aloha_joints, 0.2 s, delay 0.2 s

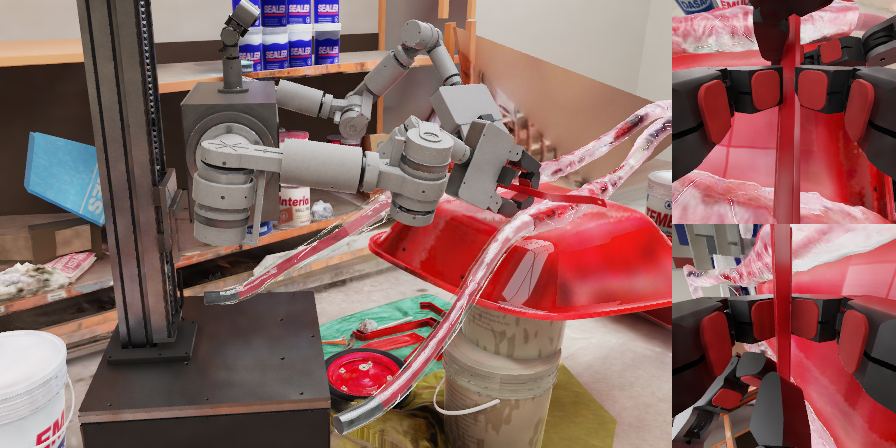R joints -8 87 12 -86 -149 -62 -32, 781 50 746, 75 46 -47, -41 -24 -88, 1. L joints -164 -96 113 -66 -47 96 16, 728 80 761, 32 -59 -74, -88 -48 0, 2. Torso joints 206. Base. Head 0 38. Camera 153 -1396 1218, 10 93 -34, 99 -10 0
[-2.863, -1.676, 1.969, -1.144, -0.823, 1.671, 0.286, 0.02, -0.148, 1.512, 0.215, -1.505, -2.599, -1.078, -0.563, 0.01, 0.206, 0.000, 0.000, 0.000, 0.000, 0.663]

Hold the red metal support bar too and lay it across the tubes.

[-2.873, -1.682, 1.970, -1.108, -0.829, 1.657, 0.308, 0.00, -0.138, 1.507, 0.192, -1.506, -2.600, -1.071, -0.539, 0.00, 0.206, 0.000, 0.000, 0.000, 0.000, 0.664]
